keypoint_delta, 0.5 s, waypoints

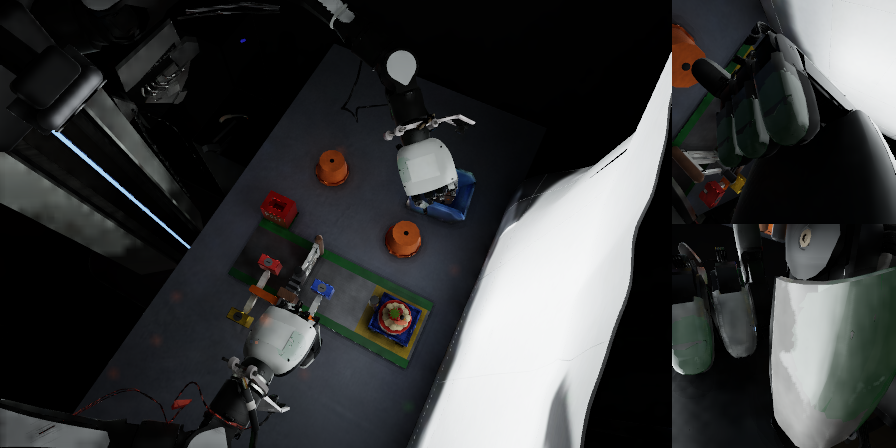R -81 726 67, -17 92 34, -54 20 -82, 55, tips 32 112 74, 34 32 81, 22 75 8, 38 73 -4, 53 71 -16. L 177 709 357, -5 100 -1, 22 0 -97, 29, tips 27 -101 79, 26 -45 81, 19 -74 16, 35 -73 4, 52 -73 -8. Camera 850, 0 93 37, 100 0 0

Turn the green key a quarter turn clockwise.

R496505490497504487508496519t501495499i500505499 L500500500501500495499500504t500500500i500500500
